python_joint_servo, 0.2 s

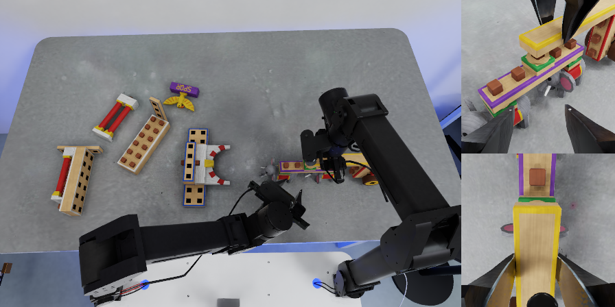R joints 11 95 83 -76 1 -81, 303 -258 130, 0 -1 -100, 100 1 0, 31. L joints -71 110 65 17 -29 -14, 232 -167 114, 68 -59 -43, -65 -76 0, 44. Camera 5 -8 847, 41 0 -91, -1 -100 0
right.servo_j([0.189, 1.659, 1.457, -1.334, 0.025, -1.410])
right.gripper.move(0.031)
left.servo_j([-1.243, 1.925, 1.135, 0.296, -0.514, -0.246])
left.gripper.move(0.044)

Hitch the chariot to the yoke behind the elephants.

right.servo_j([0.186, 1.658, 1.437, -1.314, 0.025, -1.408])
right.gripper.move(0.000)
left.gripper.move(0.045)
